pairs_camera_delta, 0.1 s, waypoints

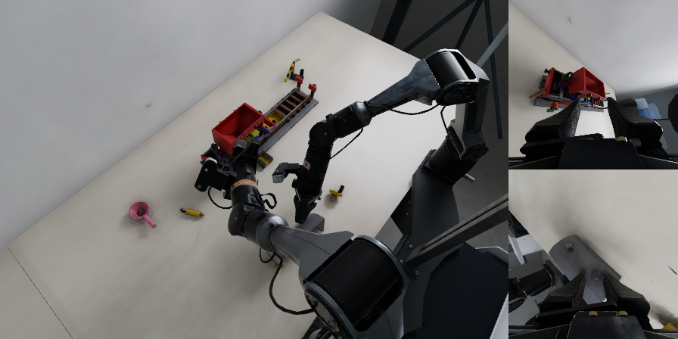R 120 117 795, -18 90 39, 30 -33 90, 31. L -42 -41 734, -15 -62 77, 41 -75 -52, 47. Camera 797, 0 -52 -85

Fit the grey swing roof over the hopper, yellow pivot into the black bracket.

R: position x=-1 y=-1 z=+3 rotation rx=+0.7 ry=-0.7 rz=+0.5 grip=-1 | L: position x=+0 y=+0 z=+0 rotation rx=-0.1 ry=+0.3 rz=+0.3 grip=+1
